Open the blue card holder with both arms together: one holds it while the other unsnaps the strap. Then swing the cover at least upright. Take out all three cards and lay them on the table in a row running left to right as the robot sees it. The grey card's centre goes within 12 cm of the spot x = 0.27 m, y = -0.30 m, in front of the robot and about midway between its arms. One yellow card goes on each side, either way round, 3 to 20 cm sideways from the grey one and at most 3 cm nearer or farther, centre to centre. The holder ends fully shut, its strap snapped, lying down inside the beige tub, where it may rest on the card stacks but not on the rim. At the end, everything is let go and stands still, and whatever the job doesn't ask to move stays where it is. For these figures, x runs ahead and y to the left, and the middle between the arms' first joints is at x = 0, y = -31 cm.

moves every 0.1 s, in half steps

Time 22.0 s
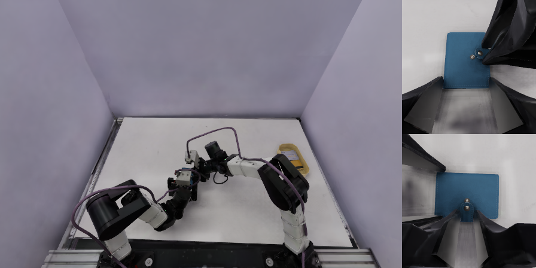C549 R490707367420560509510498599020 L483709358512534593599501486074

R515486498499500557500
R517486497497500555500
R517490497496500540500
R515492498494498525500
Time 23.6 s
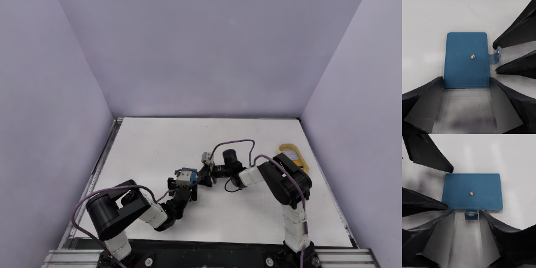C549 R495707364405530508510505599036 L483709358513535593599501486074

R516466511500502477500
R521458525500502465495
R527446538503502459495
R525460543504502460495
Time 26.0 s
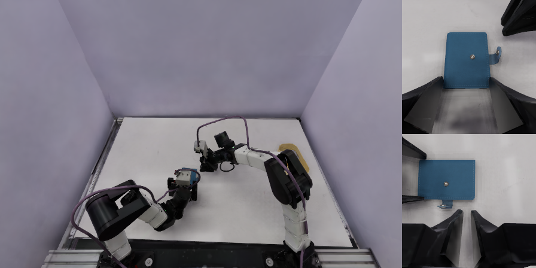C549 R499703375420560508512503599011 L483708358513535593599500486074

R496498498
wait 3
R497498502 L498496501497500483490
R494500501 L496490500494500466490
R492500502 L495486499492500451490
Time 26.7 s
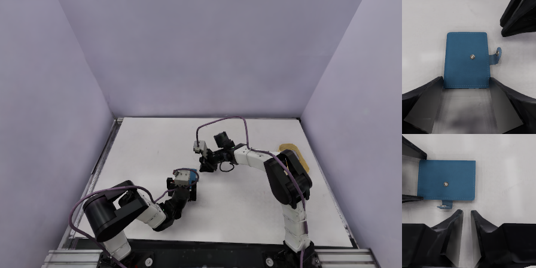C549 R498703375420560507511503599011 L482708358514535593599498486074

R489502502 L494482501492500440490
R489500502 L497482502492498435490
R489500504 L496482505493498432490
R489500504 L496482505491498433490
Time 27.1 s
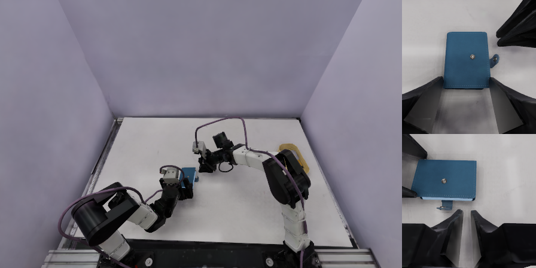C549 R497704375420560506511503599011 L480706358525533591594468486074

R488498507 L496484505491498433490
R491500505 L498488504493500448490
R491498505 L498490504492500451490
R491498508 L498490504493500448490
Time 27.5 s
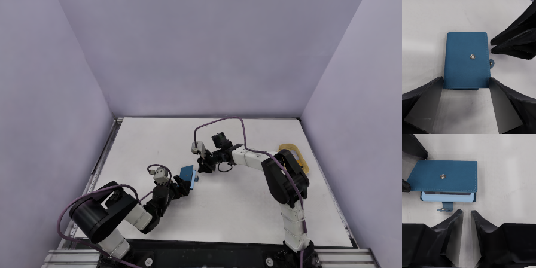C549 R496705375420560506510503599011 L479704358531529590584447488074

R491498508 L498492504493500457490
R493498509 L502494503495500468490
R494498506 L506496503496500481490
R497496506 L506498503497500488490
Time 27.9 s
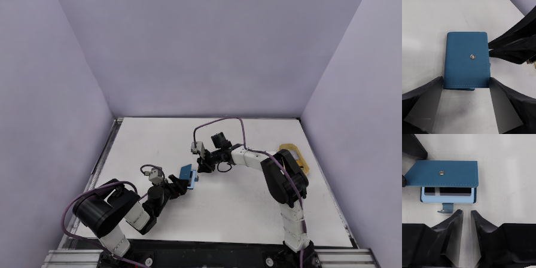C549 R496705375420560506510503599011 L478703358534527590576436490074

R497496506 L508500502498502492490
R497496506 L508500502498502492490
R496496505 L508500502499502494490
R496496505 L508500502499502494490
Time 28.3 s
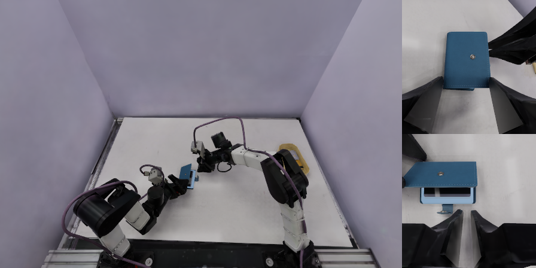C549 R496705375420560507511503599011 L478703358534526590576435491074

R498498504 L507500500
L507500500
L507500500
L507500500
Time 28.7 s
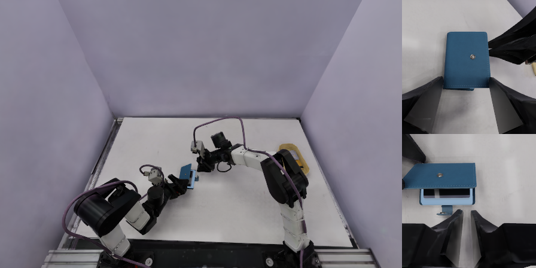C549 R495704376420559507511503599011 L478703358534526590575434491074

L507500500
L507500500
R478504502500498500500 L507500500
R455506506500496500500 L507500500
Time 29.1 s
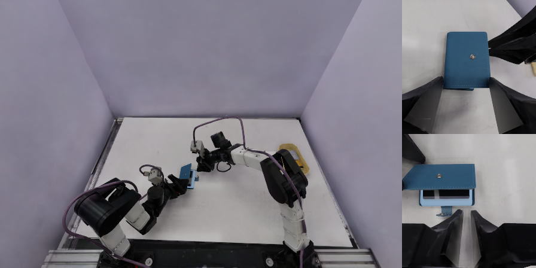C549 R495704376420559507511503599011 L478703358534526590575434491074

R449512504 L507500500
R458516499 L507500500
R482522497 L507500500
R497522502 L507500500
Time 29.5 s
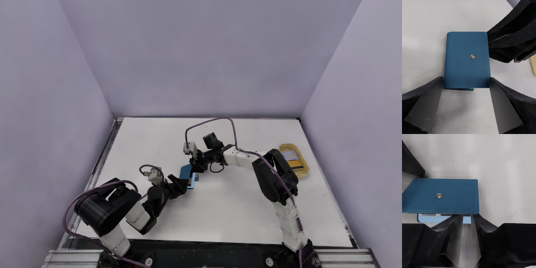C549 R487707376420559505509503600011 L478703358534526590575434491074

R502526503 L507498500499504498514
R504532502 L507496500499504498511
R506526499 L507496500499504498510
R509524495 L503490505
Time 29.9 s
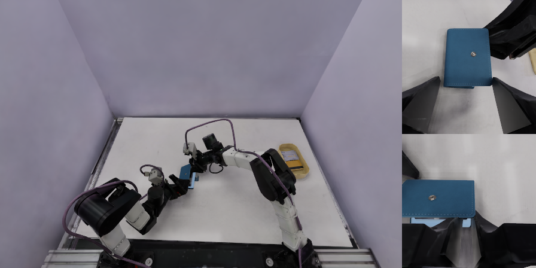C549 R486709378419558507509502600011 L478704358535527590574434491084

R511520491 L509490507501502513500
R512520488 L512488509500502528500
R513522487 L513490511499502542500
R513522487 L510490513503502552500
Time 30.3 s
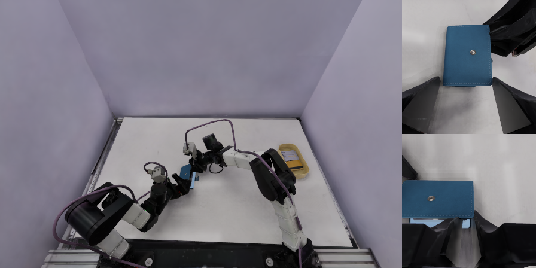C549 R486709378418557507509501600011 L479705357533534588581441492084

R512520488 L507490517505500555500
R513520487495500496500 L506488518506500557500
R513520487494500494500 L505484520506500557500
R513518487494500494500 L502482522507500556500
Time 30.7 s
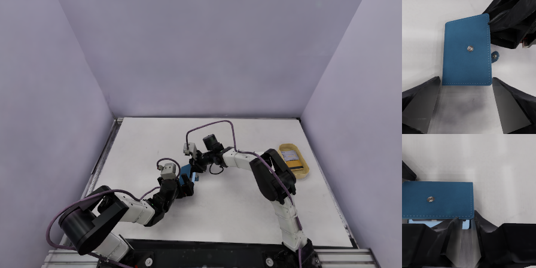C549 R486709378418556508509500600011 L481707357526545585593464490084

R513518487493500492500 L500478523509498555500
R513518487491500493500 L498474524512498556500
R512516488492500495500 L498470529514498555500
R512516488494500494500 L497466534515496554500
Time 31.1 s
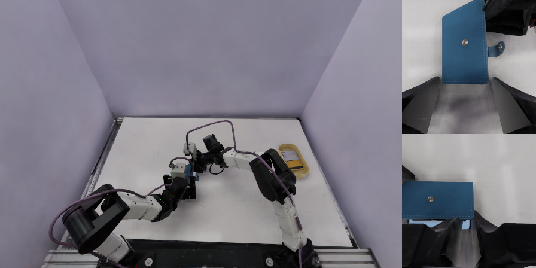C549 R486709378418556508509500600011 L482709356518554582598486487084

R510516489494500494500 L495464538517496553500
R510514489494500494500 L497460541519496552500
R510514489494500494500 L498456540521496536500
R508514490494500494500 L497460539520494523500
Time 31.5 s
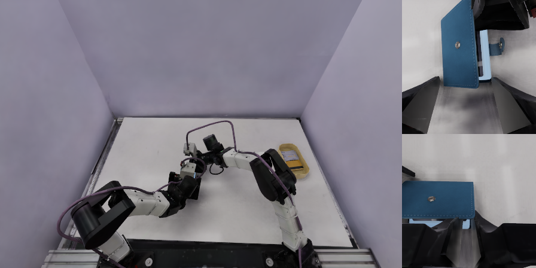C549 R486709378418556508509499600011 L482710357507557582598511484084

R508514490494500494500 L496462533519494512500
R508514490494500494500 L496462528518494508500
R508514490494500494500 L498462529518494508500
R508514490494500494500 L498462529517494506500
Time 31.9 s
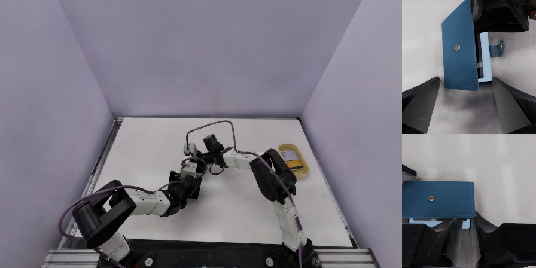C549 R486709378418556508509499600011 L482709358507557582598513483085

R508514490494500494500 L497464527517494506500
R508514490494500494500 L496466525515492503500
R508514490494500494500 L495468524516490500500
R509514492494500494500 L495470524514490496500
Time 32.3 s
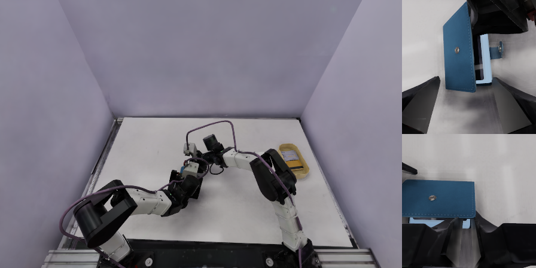C549 R486709378418556508509499600011 L481708359504555583597519483085

R509514492494500494500 L498472520513490495500
R507514491495500496500 L505478516509494492500
R507514491494500497500 L510480513507498489500
R507514491494502497500 L510482513507498489500
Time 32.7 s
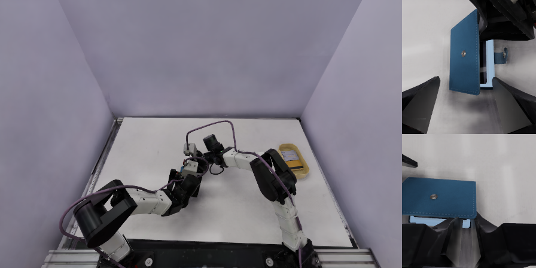C549 R486709378418556507508499600011 L480707360501553585597520486085

R507514491494502497500 L510486508506500490500
R506514490494500497500 L513492502502502492500
R507514491494500497500 L518500494498506492500
R507514491494500497500 L517502493494508494500
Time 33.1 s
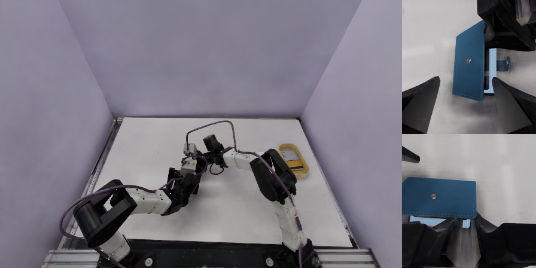C549 R486709378418556507508499600011 L480705362499549587598519490085

R506514490494500497500 L514504492495508496500
R504514491494500497500 L514504492495506496500
R504514491494500497500 L509504492496504498500
R504514491494500497500 L506504494
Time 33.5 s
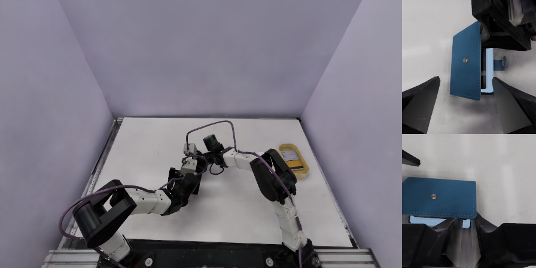C549 R486709378418556507508499600011 L481705362501550587598517489085

R504514491494500497500 L502504496
R506514490494500497500 L498504497
R506514490494500497500 L498502497
R506514490494500497500 L496502498
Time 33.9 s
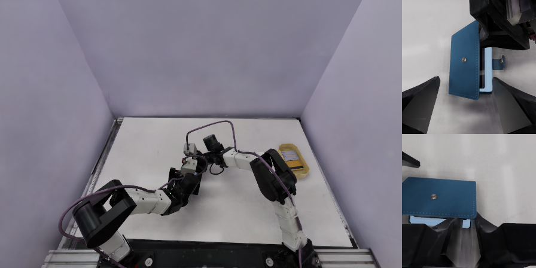C549 R486709378418556507508499600011 L481705362502551586598517488085

R504514491494500497500
R506514490494500497500
R506514490494500497500
R506514490494500497500
R504508491494500497500 L489502502
R506500490494500497500 L479504503
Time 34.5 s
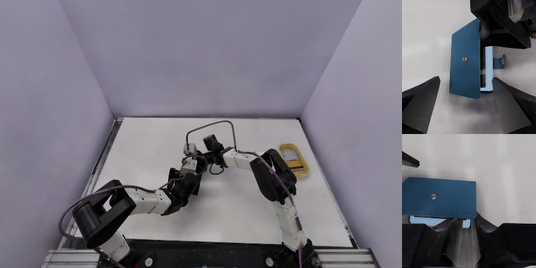C549 R486709378418556507508499600011 L481705361502551586598517488085

R504500491494500497500 L476504503
R506502490494500497500 L473506502
R505502492494500497500 L473510497
R505502492494502497500 L474514495
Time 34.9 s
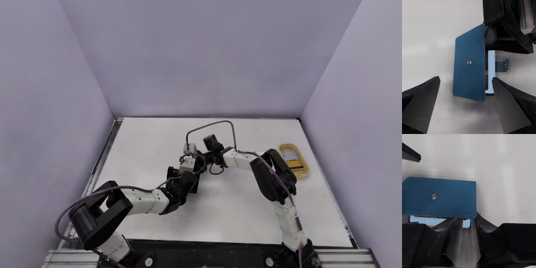C549 R486709378418557507508499600011 L480704362502550586598515489085

R505502492494502497500 L478510494
R504502491494500497500 L478506494
R505502492494500497500 L476500495
R505502492494500497500 L474498495499502505500
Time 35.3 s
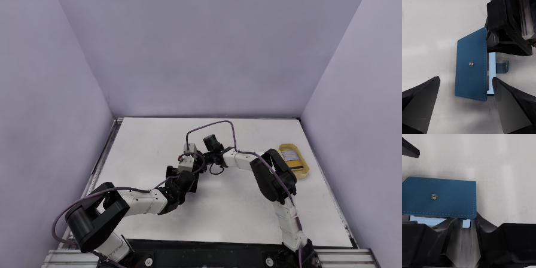C549 R486709378418557507508499600011 L479701363503549587598513489085

R505502492494502497500 L470500492497502506500
R504502491494502497500 L466504490493502509500
R504502491494502497500 L461508488493502511500
R505502492494502497500 L456508489493504511500
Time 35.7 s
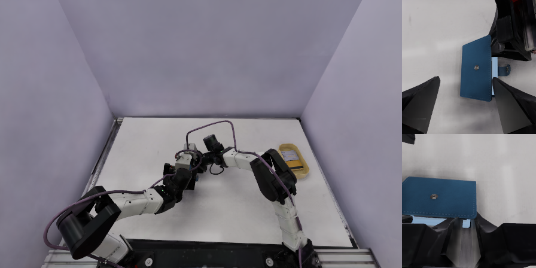C549 R486709378418557507508499600011 L477697364504548588599512489085

R506502494494502497500 L450508490493504511500
R506502494494502497500 L443508490493504511500
R503502494494500497500 L434512490491504512500
R503502494494500497500 L428516489491504512500
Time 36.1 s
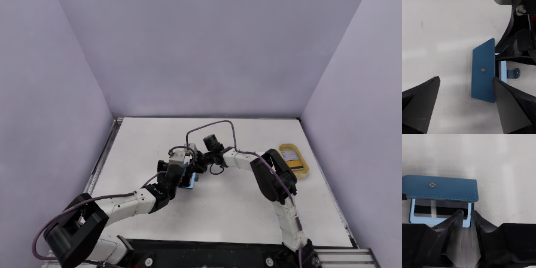C549 R486709378418557507508500600011 L472693365504547588599511490085

R503502494 L424522489489504513500
R503502494 L422528490489506513500
R501500495 L422536490488506512500
R500500493 L425544491490508511500
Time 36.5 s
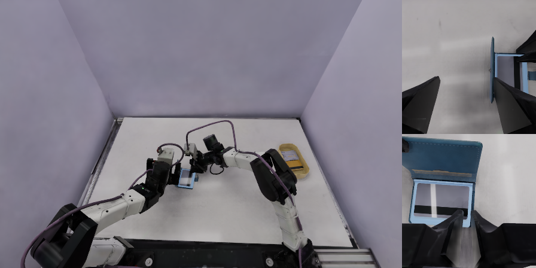C549 R487709377418557507508500600011 L461691366502547588599512492085

R501502495 L433554488490508511500
R501502495 L442556492493510509500
R502500496 L456554496497510506500
R501500495 L462552499500510504500
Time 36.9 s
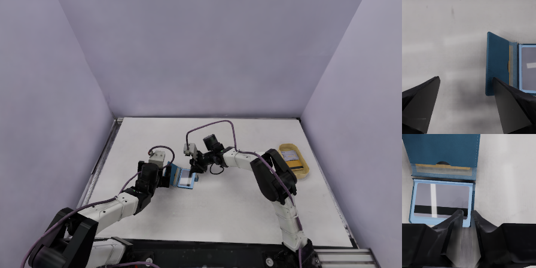C549 R487709377418557507509500600011 L449698365500551586599514492085

R500498496 L475556501500510496500
R500496496 L481560500497510488500
R501490497 L487552498498508489500
R501486497 L495542499500508493500
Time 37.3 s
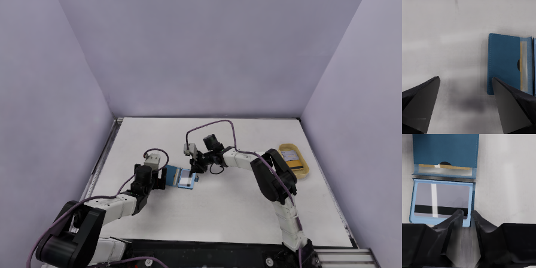C549 R487709377419558507509501600011 L445704366502552585599511491085

R499478498 L501536497502508496500
R497470499 L500534496502506499500
R498460501 L496534493
R496450505 L495532491
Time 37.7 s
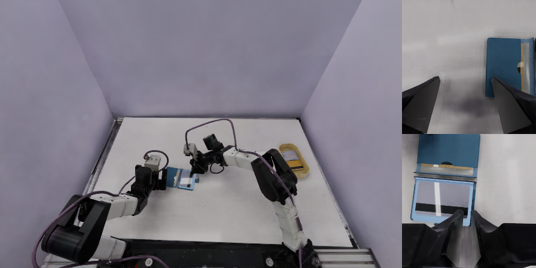C549 R488709375420560504509504600011 L446707367505551586599508489085

R493446509505500504500 L495528491
R489438513507500508500 L494526490
R485432518511500510500 L494522490
R481426523512500512500 L493522488
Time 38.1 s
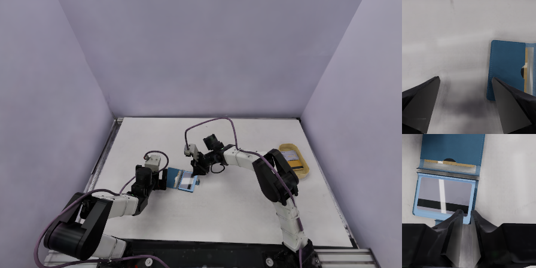C549 R490709373423564502509508599011 L446707367505550586599508489085

R476420526514500512500 L494524485
R474420531516500516500 L494524485
R474416534519500517500 L495522487
R471412538521500520500 L497512495
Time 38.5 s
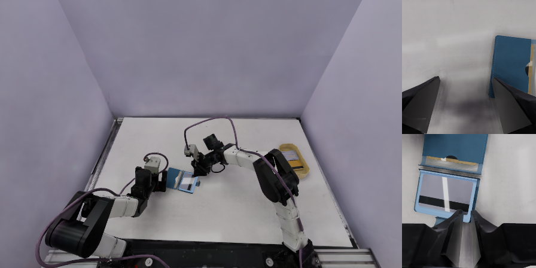C549 R491709372425566500509511599011 L446709366506551586599508489085

R468412537523500519500 L497508495
R466412541524500521500 L497508495
R464412542524500521500 L496508493
R465412544525500522500 L496508493
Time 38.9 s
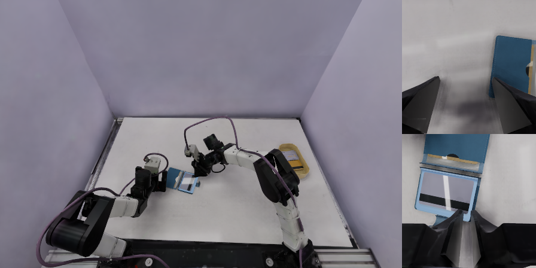C549 R492709371425566499510512599011 L446709366506550586599509488085

R463412543525500522500 L496508493
R463412543525500522500 L496508493
R464414542525498522500 L497508495
R465420544524498521500 L498506497
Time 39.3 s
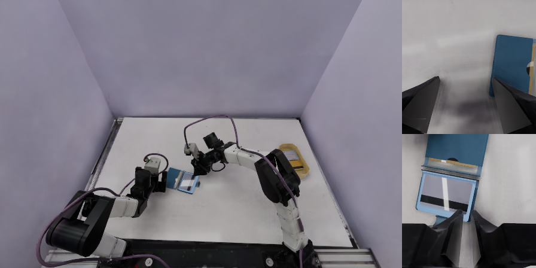C549 R491706372424565501510511599011 L445709366506550586599509488085

R470434536523498519500 L498506497
R476456526516498516500 L500506496
R483482515511498510500 L500506496
R488498507504498507500 L500506496
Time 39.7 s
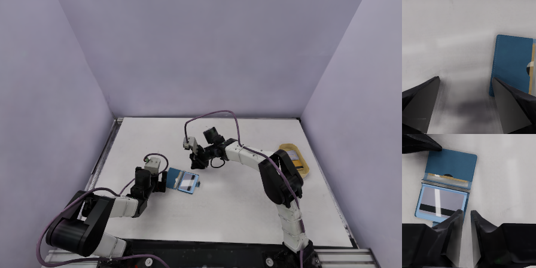C549 R488698376420560505509503600011 L445709366506550586599509488085

R493504504 L500506496
R497508502 L501504497
R499512498 L501506497
R501514497 L501504497
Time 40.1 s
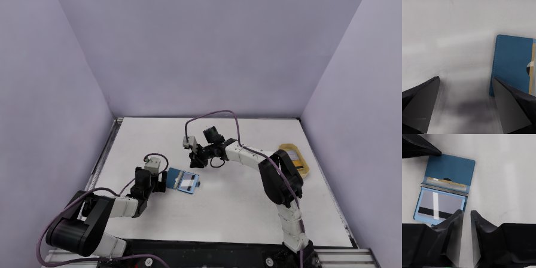C549 R487697377419558506509502600011 L445709366506550586599509488085

R502514496 L501504497
R502516496 L501504497
R502516496 L501504497
R502514496 L501504497
R502514496 L501504497
R503514498
R505516485498512497500
R507518473498524497500
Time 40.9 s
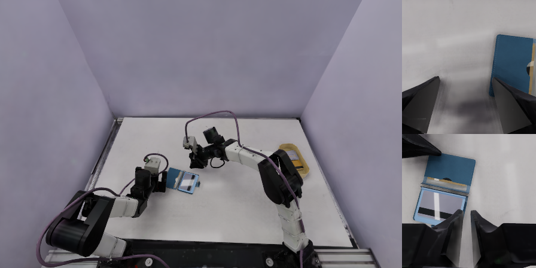C549 R488699376419559506510504599011 L445709366506550586599509488085

R508516463498534497510
R503490466505540497510
R471452489514532504527
R450438513518522508521
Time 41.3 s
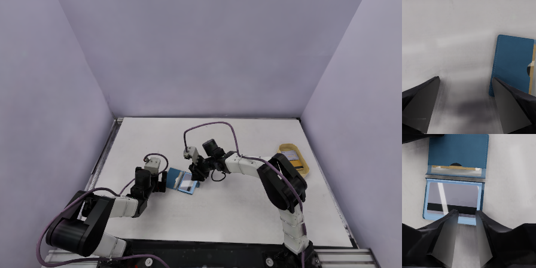C549 R489706368424564513524509597032 L445709366506550586599508488085

R442448520517516509525
R443462513513510506512
R442474511512508505518
R443488510511508503511
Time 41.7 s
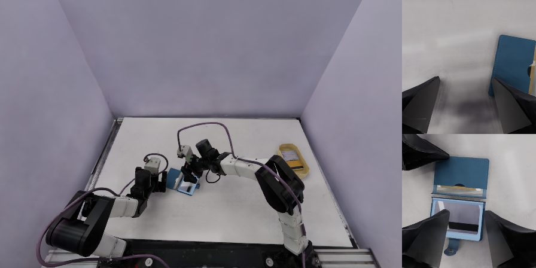C549 R481703367423562517526507596057 L445709366506551586599508488085

R447502508510508501518
R450504506510506501511
R459496510510506501508
R464492514511506503511
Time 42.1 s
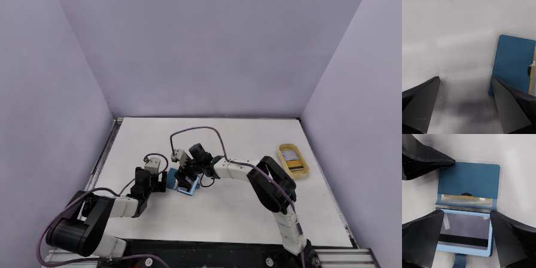C549 R476707365424563516526507596072 L445709366506551586599508488085

R469490518512506505511
R469492518512506505508
R470494516512506505500
R474494515511506503511
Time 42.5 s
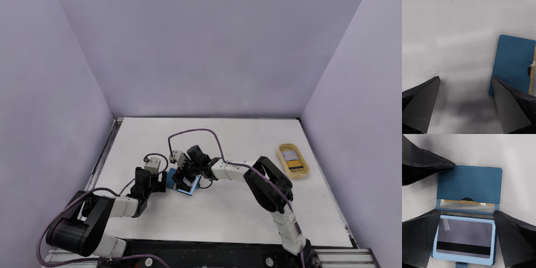C549 R474709365424563517527507596083 L445709366506551586599508488085

R477494516511506503511
R480496517511506503508
R484494516511504503500
R486494515508504502500
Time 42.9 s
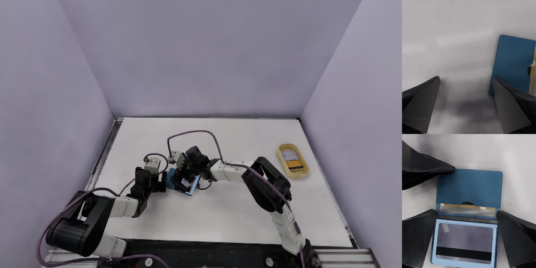C549 R473710365423562518527506596091 L445709366506551586599508488085

R488494514507504500500
R488494512507504500500
R488494512507504500500
R490494511507504500500
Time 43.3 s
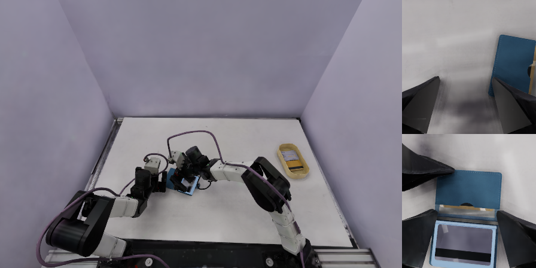C549 R472710366423561519528505596091 L445709366506551586599508488085

R492494510507504500500
R493494509
R497494506
R497492506
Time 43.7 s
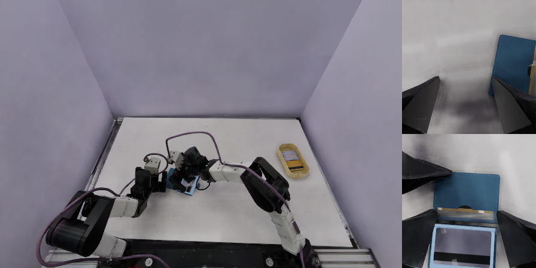C549 R471710366424561521529503596091 L445709366506551586599508488085

R498492504
R497492502
R498494501
R499496498
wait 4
R497494495501504502500
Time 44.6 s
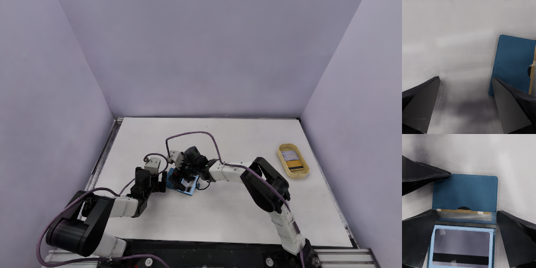C549 R471710367424561522529502596091 L445709366506551586599508488085

R493490492499508503500 L500502500
R491490489501510502500 L500504500
R497492490501508502500 L498504501
R503494494500506500500 L497506499
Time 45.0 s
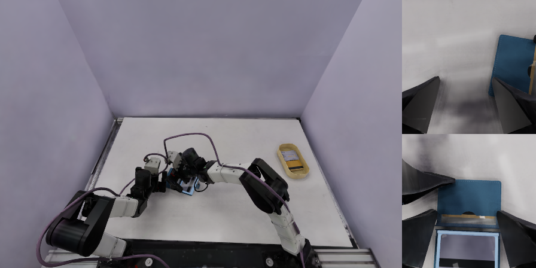C549 R469709366423560524531502595091 L445709366506551586599508488085

R511494498 L498506501
R513496499 L500506500
R512496497 L500506500
R512496497 L499506498
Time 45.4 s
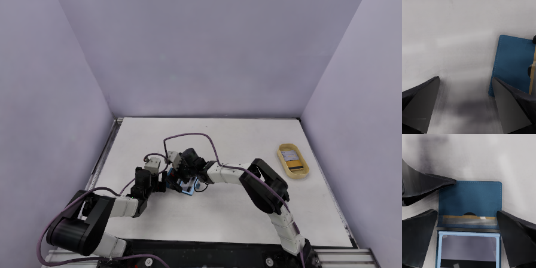C549 R468709366423560524532503595091 L445709366506550586599508488085

R512496497 L499506498
R511494498 L501506497
R505490501 L501506497
R504490502 L499506498
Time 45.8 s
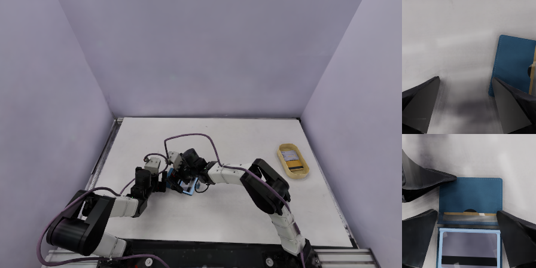C549 R469709365424560525533503594091 L445709366506550586599508488085

R502496503 L499506498
L499506498
R502504499 L501506497
R502504499 L499506498
R502504499 L499506498
R502504499 L499506498
R502504499 L499506498
L499506498
L499506498
R501504497 L499506498
R503510501500502500500 L499504498
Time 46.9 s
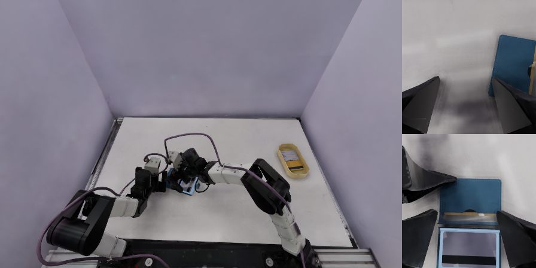C549 R469708365424560525533503594091 L445709366506550586599509488085

R505514504
R504512507 L501504497
R498510508 L499502498
R496512509
